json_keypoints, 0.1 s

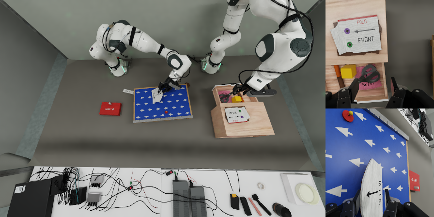R 375 -21 187, 43 -63 -65, 8 -69 72, 43. L 503 504 397, 0 0 -100, 0 -100 0, 59. Camera 833 38 1054, -33 -4 -94, 0 100 -4
{"right": {"points": [324.0, 54.5, 265.0, 372.9, 1.1, 164.2, 377.9, -42.7, 209.8]}, "left": {"points": [502.7, 503.8, 517.4, 502.8, 464.8, 397.2, 503.0, 544.0, 397.6]}}

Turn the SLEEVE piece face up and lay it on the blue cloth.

{"right": {"points": [324.5, 74.9, 242.2, 374.2, 20.6, 142.3, 378.3, -23.0, 188.2]}, "left": {"points": [502.9, 503.9, 517.2, 502.9, 465.2, 397.0, 503.1, 543.7, 397.4]}}
